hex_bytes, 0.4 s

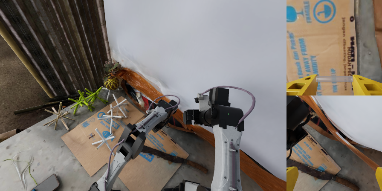R 272 568 344, 1 87 49, 100 -2 1, 94. L 109 816 424, -13 98 12, 76 2 65, 40. Camera 887, 2 77 64, 100 -3 0

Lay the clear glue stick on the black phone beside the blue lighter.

8008008008008008000007FE801806800800800AF1
